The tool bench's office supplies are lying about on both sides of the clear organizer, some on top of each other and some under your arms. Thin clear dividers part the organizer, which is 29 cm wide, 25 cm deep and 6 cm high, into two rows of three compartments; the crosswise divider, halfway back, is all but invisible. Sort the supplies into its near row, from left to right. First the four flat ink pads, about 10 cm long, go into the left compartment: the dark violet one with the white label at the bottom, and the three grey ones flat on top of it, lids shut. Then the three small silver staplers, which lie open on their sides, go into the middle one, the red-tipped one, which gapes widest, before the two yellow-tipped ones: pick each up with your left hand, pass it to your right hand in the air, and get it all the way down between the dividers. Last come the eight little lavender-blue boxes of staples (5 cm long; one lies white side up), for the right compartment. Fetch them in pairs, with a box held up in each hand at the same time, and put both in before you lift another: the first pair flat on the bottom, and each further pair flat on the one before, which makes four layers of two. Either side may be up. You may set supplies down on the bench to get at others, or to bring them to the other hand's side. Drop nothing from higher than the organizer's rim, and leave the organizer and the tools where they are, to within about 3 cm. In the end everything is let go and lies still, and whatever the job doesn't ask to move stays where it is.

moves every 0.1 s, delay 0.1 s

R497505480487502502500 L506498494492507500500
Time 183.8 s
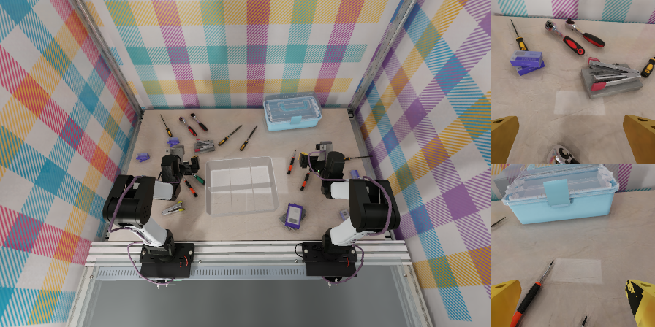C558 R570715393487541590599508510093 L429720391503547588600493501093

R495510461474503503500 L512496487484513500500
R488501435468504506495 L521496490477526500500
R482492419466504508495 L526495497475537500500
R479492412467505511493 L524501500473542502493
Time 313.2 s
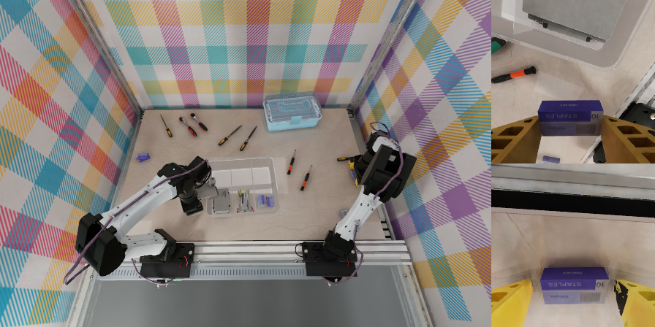C558 R620735375499600499509499400073 L455707332498600508535508407049

L597496520504506486490
L597497518502507486490
L598497516501508486490
L595497513499509488490
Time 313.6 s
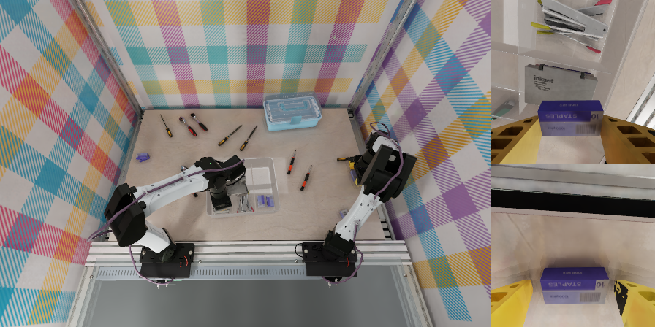C558 R620735375499600499509499400073 L482708336503600507525506403049

L592498510498510490490
L589503511499510490490
L585508512500510490490
L567512511500508491490
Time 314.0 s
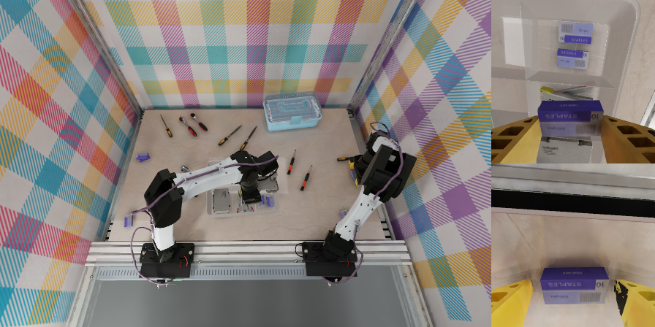C558 R620735375499600499509499400073 L506708340510599506516505401049

L553512511501506491490
R500500500500500500465 L534507506501504492490
R500500500500500500466 L525501503501503492490
R500500500500500500483 L520498501501503492490
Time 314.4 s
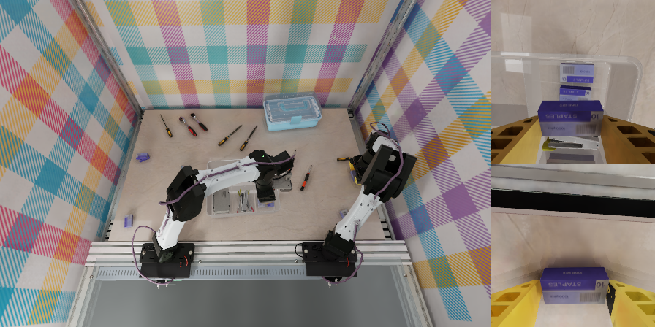C558 R620735375499600499509499400053 L517713343511599505512504401049

R500500500500500500490 L520497501501503492490
R500500500500500500490 L519498501501503493490
R500500500500500500490 L519498501501503493490
L517499501501502493490
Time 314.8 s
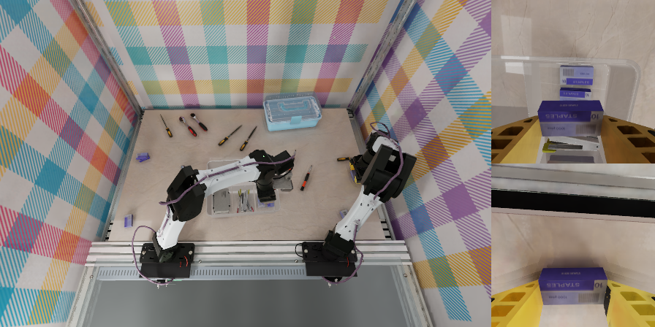C558 R620735375499600499509499400049 L518712343513599505511504401049

L512500500501502495490
R500500499 L507501501501501497490
L503501500
R496485493501498499490 L500502500
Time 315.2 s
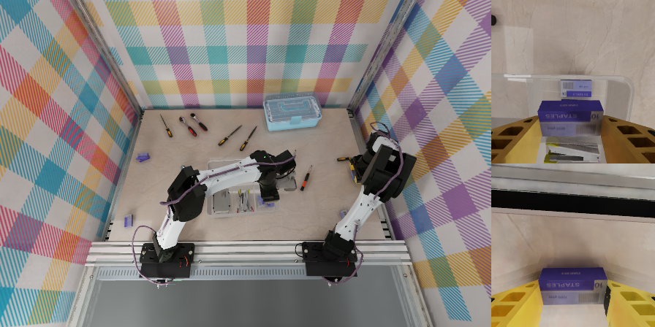C558 R620735375499600499509499400049 L522712343518598506510504401049

R491470487503495499490 L498502499
R480453486507480498490 L498502499
R470438485510466498490 L498502499
R464444486509455499490 L498502499
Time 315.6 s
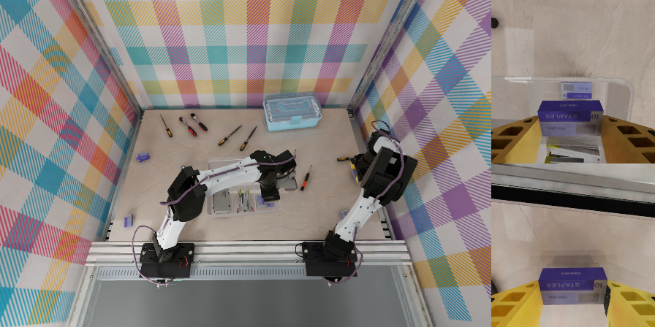C558 R618726374503600505521504402049 L522712343519598506510504401049

R458459486507448501490 L498502499
R456480482502446502490 L497502500
R457491480499445502490 L497502500
R459493482500445501490 L498502500
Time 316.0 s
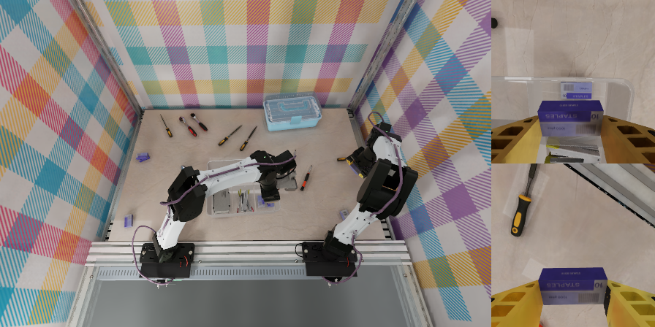C558 R610716372503599511565507424049 L522712343519598506510504401049

R460492484501445501490 L498502499
R460492484503445500490 L498502500
R461493485503445500490 L498502500
R461494485504445500490
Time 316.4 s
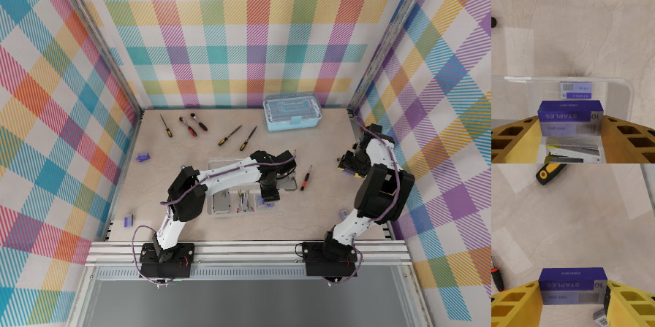C558 R601715368501599511594503466049 L522712343518598506510504401049

R462495488505445500490
R462495488506445501490
R462495490507445501490
R462494491508445501490
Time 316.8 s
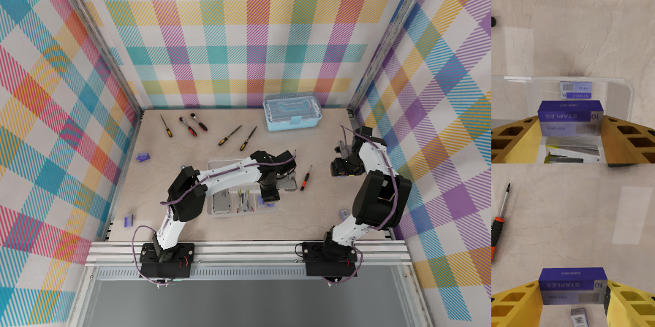C558 R592715365498599512598500518049 L522712343518598506510504401049

R461494491509445502490
R463495491509446502490
R465495491509447502490
R468495493508452501490
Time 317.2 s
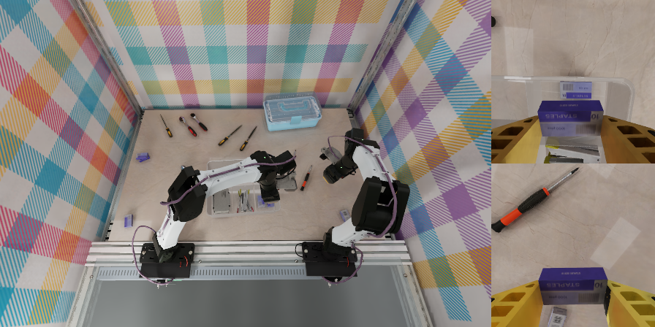C558 R584715363493599513577497564049 L522712343518598506510504401049

R471495494508457501490
R477495495507470503490
R483496495505482504490
R487496496504490505490
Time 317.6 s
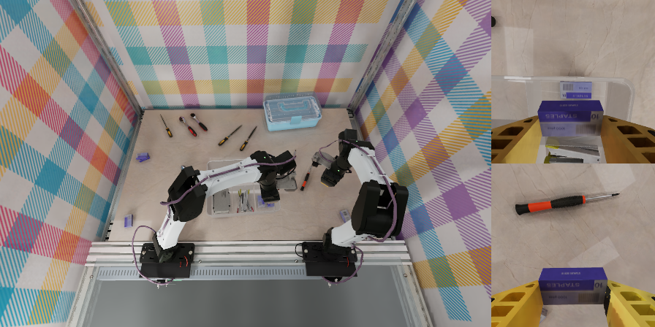C558 R580714362492599513554493584049 L522712343518598506510504401049

R487496497504494505490
R487497496503496506490
R487497496503497506490
R489496497503497505490
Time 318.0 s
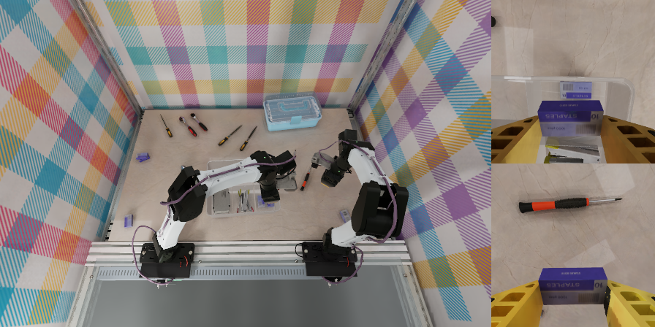C558 R580714362491599514550493586049 L522712343518598506510504401049

R492497499502498504490
R495499500
R498501500
hold
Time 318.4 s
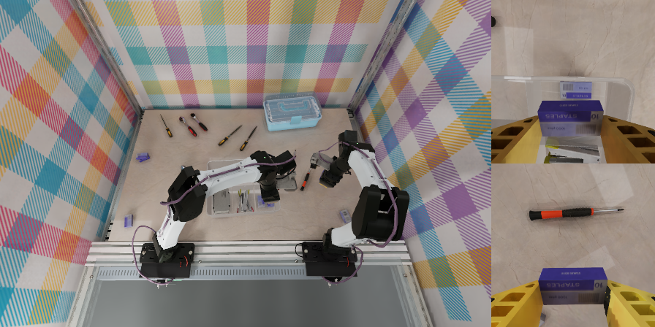C558 R577713361486598516548493587049 L522712343518598506510504401049

hold
hold
R490500497502481500490
R480500493504461500490
R474500491505454500490
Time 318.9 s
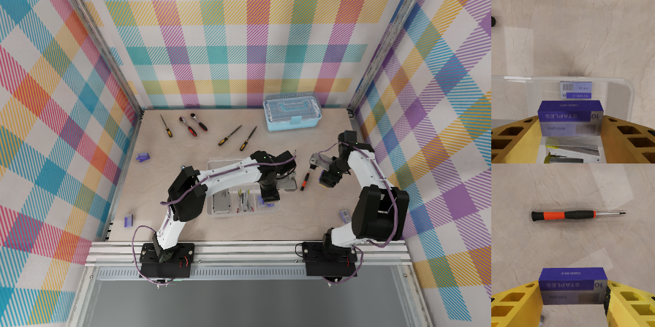C558 R576714361485598515541492591049 L522712343518598506510504401049

R474499490505454501490
R481498493504467501490
R487499493502477501490
R494500494500487500490
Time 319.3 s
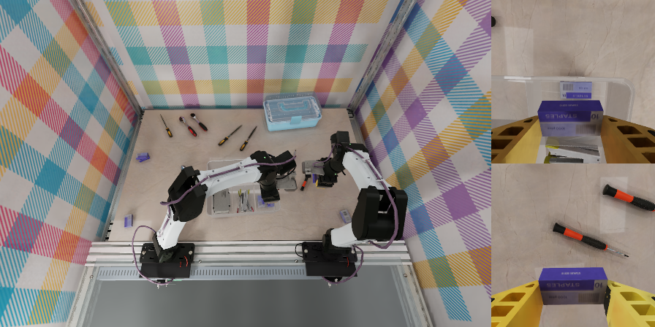C558 R568714360478597514499486599049 L522712343518598506510504401049

R497500494499493500490
R499500494498497500490
R499500494
R499500494
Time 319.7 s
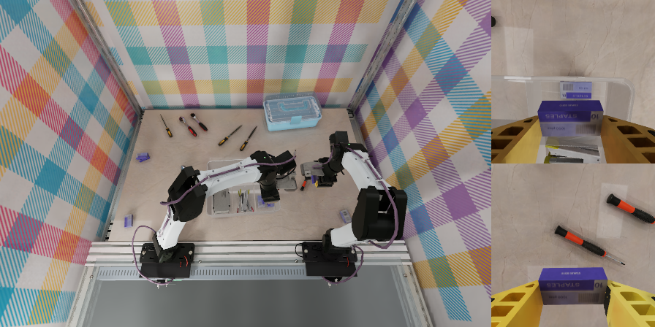C558 R568714360477596513493485599049 L522712343518598506510504401049

R499500494
R499500494
R499500495
R500500496
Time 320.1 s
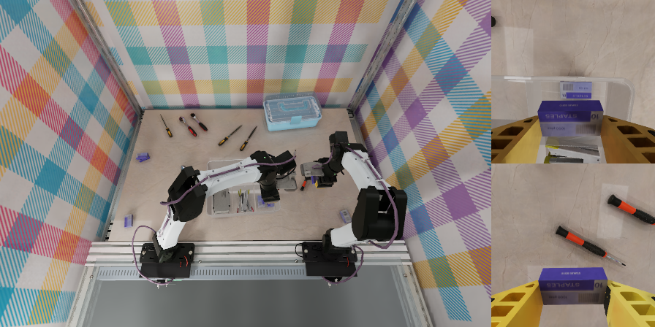C558 R568714360477597513493485599049 L522712343518598506510504401049

R500500497
hold
hold
hold
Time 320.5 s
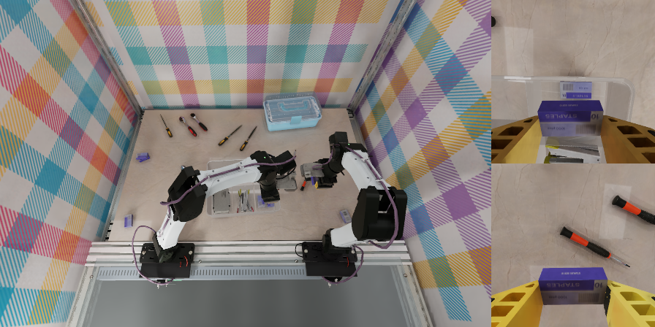C558 R568714358477597511493487599049 L522712343518598506510504401049

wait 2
L498509498499499502490
L497518497498498504490
L497526497497498506490
L498528497496498506490
L501524498497499504490
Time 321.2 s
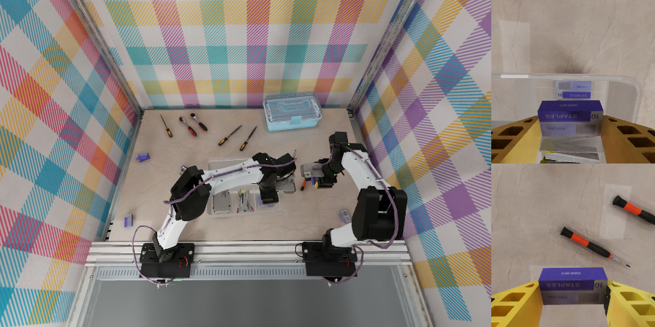C558 R568714358477597511493487599049 L521719342512599503510501401049

L502518499498499503490
L504515501
L506514502499500501490
L507514502499501501490
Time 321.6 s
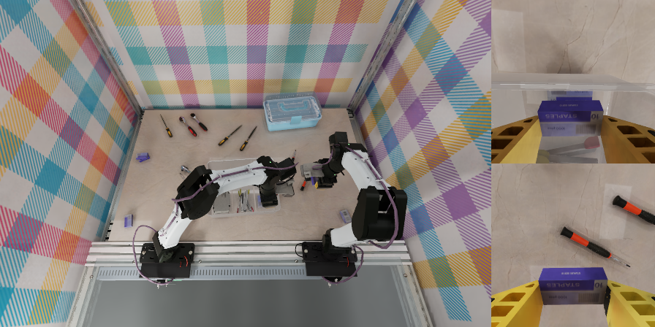C558 R568714358477597511493487599049 L520725342507600500511499401049

L507514502499501501490
L508506503
L510498504502501497490
L509497504502501497490
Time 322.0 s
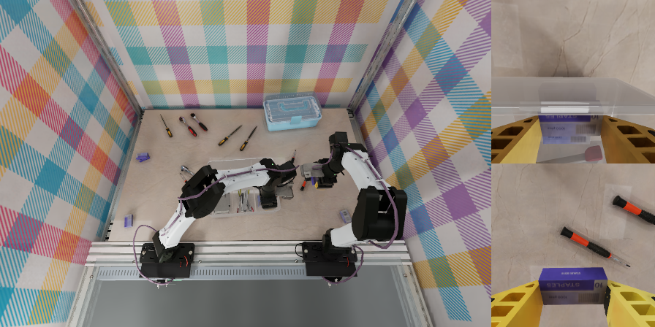C558 R568714358477597511493487599049 L519729342504600498511498401049

L509498504502501497490
L509498503502501497490
L509498503501501497490
L508498503
L507498502
L504498501
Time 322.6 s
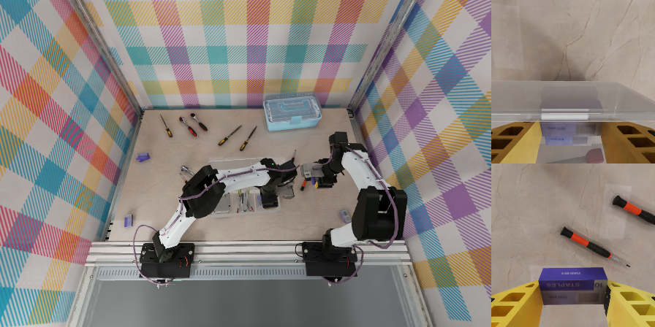C558 R568714358477597511493487599049 L521729342505600499511498401049

L503498500
L502498500
L501498500
L501498499
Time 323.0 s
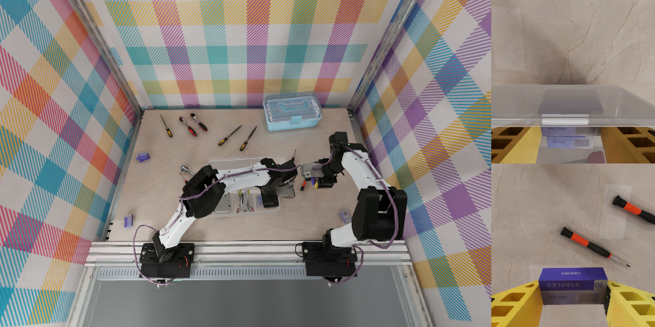C558 R568714358477597511493487599049 L521729343506600499510499401049

hold
hold
L499500498
hold
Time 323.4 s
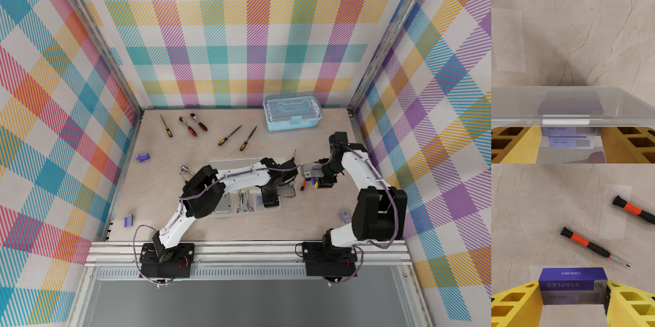C558 R568714358477597511493487599049 L522729343507600500510499400050

hold
L499500499500500500514
L499500499500500500507
hold
hold
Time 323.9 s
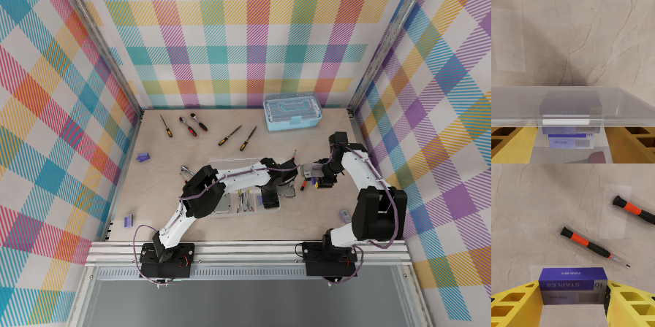C558 R568714358477597511493487599049 L522729343507600500510499400057

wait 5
L496492498
L494485496501500499500
L493470496503500496500
L493454496504500493500
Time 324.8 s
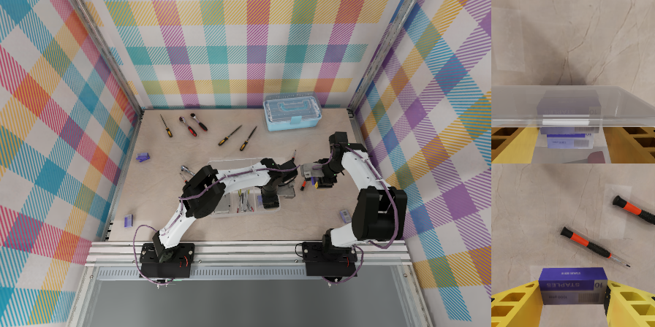C558 R568714358477597511493487599049 L521729342506600499510499400056

L487433509508495486500
L478422519510490482500
L454441527509483486500
L437463535506477490500
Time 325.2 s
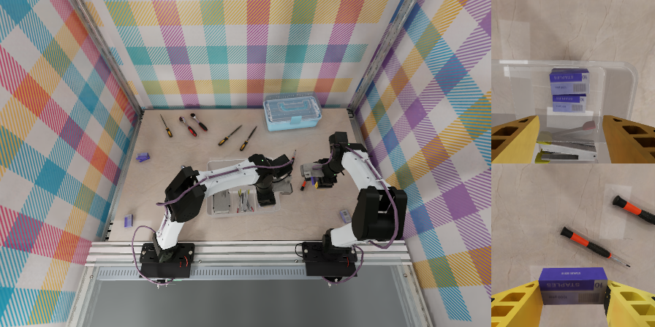C558 R568714358477597511493487599049 L515710343519598507513505401056

R500500499499501500490 L426486536503475495500
R500500498498502500490 L425495534501475496500
R491489498500506498490 L427494532502477496505
R482477499501511496490 L428490532504478495505
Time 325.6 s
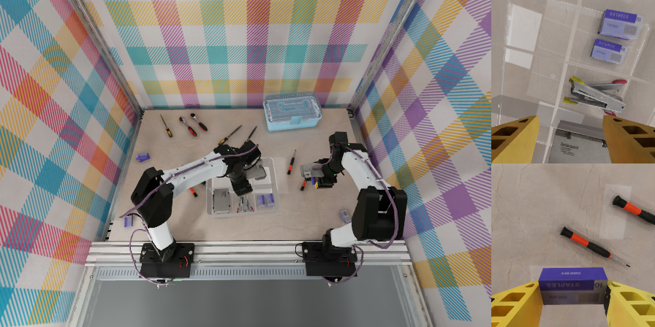C558 R567714358477597511493487599049 L492709352516598511535504406057

R455478494503512497490 L430488532505479495505
R436485489503513498490 L430489531505480495500
R421495484502512499490 L430491530504480495500
R416500488502513500490 L429492529504480495500
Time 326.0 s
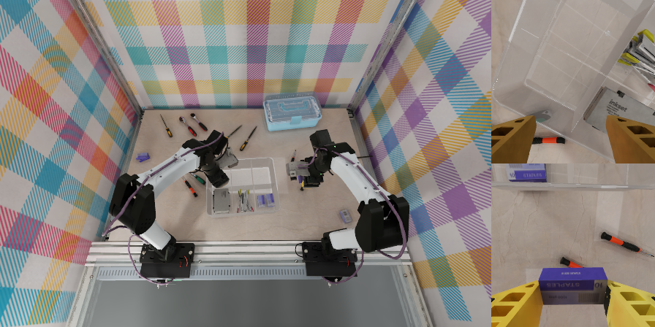C558 R549706356476596515493483598049 L467709361514598516558505419062

R421508487502511500490 L430491533504480496500
R424514487501509501490 L431490536505480496500
R446521486499506499490 L430490536506480497506
R464524485498503497490 L428490537506480497506
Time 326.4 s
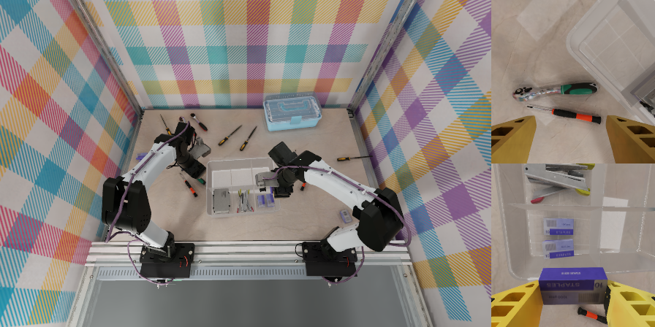C558 R519709344475596510489487599049 L439708371511597520579504439065

R483517495500504497490 L427491538505479497505
R494512503501505497490 L426492538505479498500
R499510508502505497490 L426493534503478498500
R500510508502504497490 L426494529502477497500
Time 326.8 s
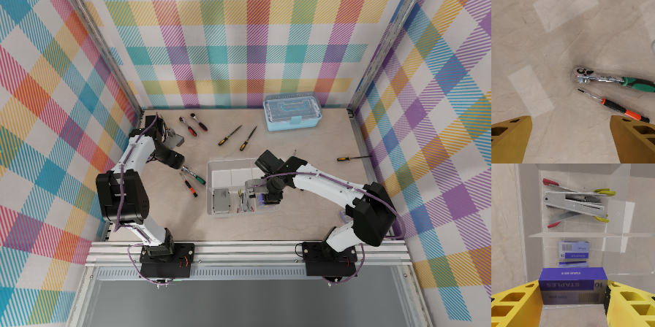C558 R515711341474596508489489599049 L415708382506597524592504461070

R501510508502504497490 L424495530502476498500
R501509508503504497490 L423496528502475498500
R501508507502503497490 L427503532504476499505
R501506504502502498490 L430510533506478500505
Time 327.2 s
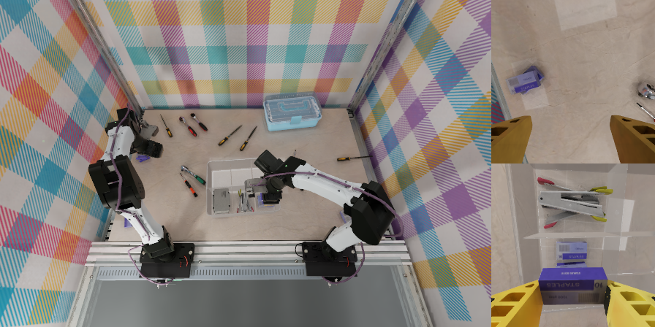C558 R515712342476597509491488599049 L393708392500596528598505482071

R501504501 L450517524505483499500
R501503499 L466517519504488499500
R502503498 L481507514504493500500
R502502497 L487498513505495500500
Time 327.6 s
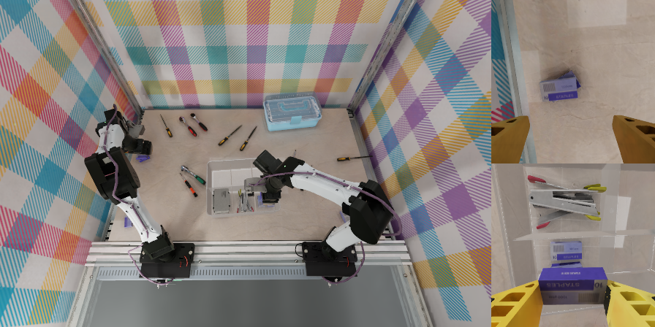C558 R515713343477597512493486599050 L381716396498596527600503495074

R501501498 L488493511505495501500
L488492510505495501500
L489493509505496501500
L489493509504496501500
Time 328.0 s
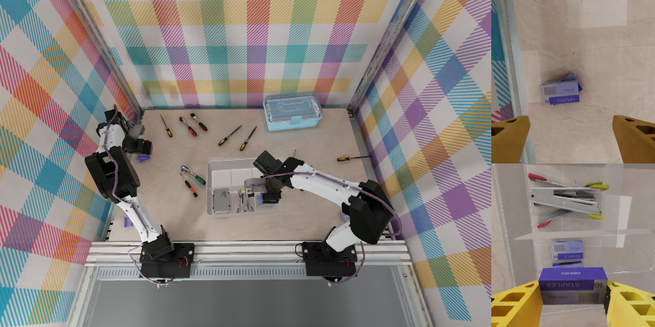C558 R515713343477597511493487599050 L380716397498596527600503496074

L490495507504496500500
L493497505502497500500
L497501501
hold
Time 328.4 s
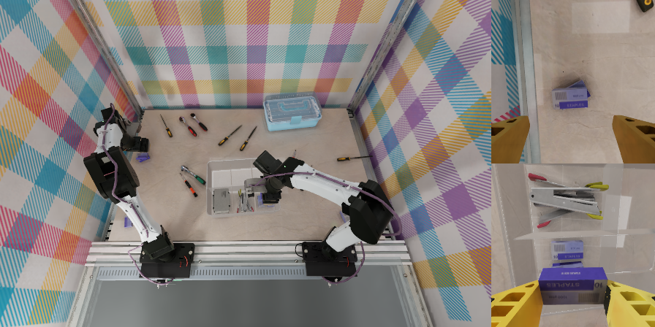C558 R515713343477597511493487599050 L377714400496595531600504500074

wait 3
R497507501499500499490 L499507501499498499500
R493515502498499498490 L497515501497495498500
R492523502496499496490 L496525501495493497500
R493526503496500495490 L495531501494493497500
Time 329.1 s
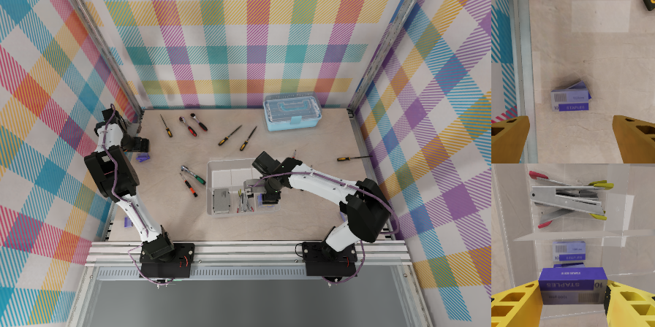C558 R514717342480598508491490599050 L377718400497596528600502504074

R494522504496500495490 L496529500494495498500
R495519504497500496490 L496524500495497499500
R495517505497501496490 L496518500496498500500
R494515506498501497490 L496516500496499500500
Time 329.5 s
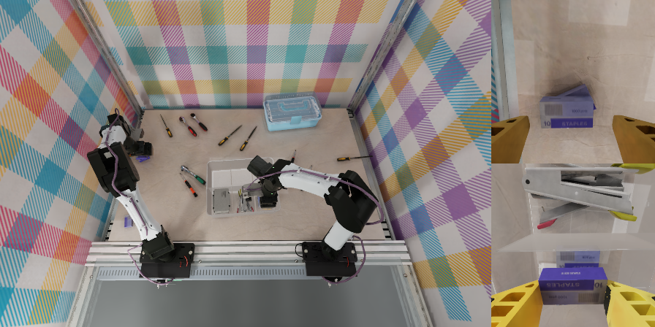C558 R515726341488599501490498599050 L377728400500598522600498507074

R493514506498501497490 L497510499
R492512507498501498490 L497506498
R492505507 L498501497
R492499508 L498500497
